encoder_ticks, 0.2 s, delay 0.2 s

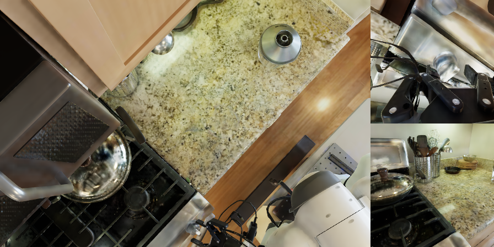R joints 38 26 41 -152 -122 103 139, 239 420 11, 85 34 -40, -49 79 -37, 68. Camera 403 317 1343, 9 -9 -99, -69 -72 0
2476,2340,2519,320,662,3222,3626,68

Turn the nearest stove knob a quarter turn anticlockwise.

2466,2336,2523,319,662,3232,3619,28
